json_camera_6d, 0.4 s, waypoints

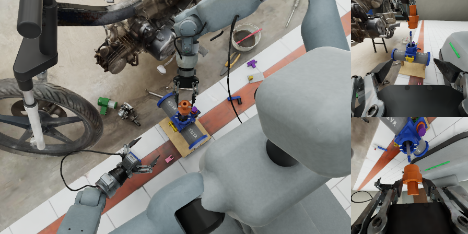R 35 -40 1056, -2 88 47, 100 6 -5, 50. L -96 113 1085, 64 -59 49, 74 64 -20, 101. Camera 1376, 0 -25 -97
{"right": {"position": [0.035, -0.040, 1.056], "rotation": [0.073, -0.472, 0.879, 0.997, 0.055, -0.054], "gripper": 0.050}, "left": {"position": [-0.096, 0.113, 1.085], "rotation": [0.204, -0.491, -0.847, 0.740, 0.644, -0.195], "gripper": 0.101}}

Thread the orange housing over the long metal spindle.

{"right": {"position": [0.028, -0.041, 1.056], "rotation": [0.074, -0.470, 0.880, 0.997, 0.062, -0.051], "gripper": 0.009}, "left": {"position": [-0.096, 0.113, 1.084], "rotation": [0.203, -0.490, -0.848, 0.740, 0.644, -0.195], "gripper": 0.101}}
